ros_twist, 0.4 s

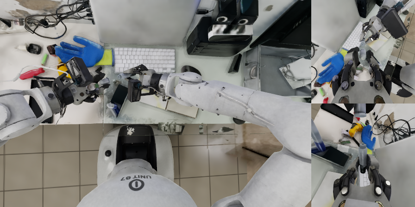R 437 39 123, 27 88 -39, 87 -5 48, 19. L 394 108 199, 42 -75 -51, -87 -49 0, 20. Camera 298 2 733, 4 -12 -99, -1 -99 12

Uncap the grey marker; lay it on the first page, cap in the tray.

right_twist: {linear: {x: -0.029, y: -0.088, z: -0.009}, angular: {x: -0.27, y: 0.20, z: -0.14}}
right_gripper: {position: 0.000}
left_twist: {linear: {x: -0.025, y: 0.102, z: -0.016}, angular: {x: 0.14, y: 0.20, z: 0.26}}
left_gripper: {position: 0.000}
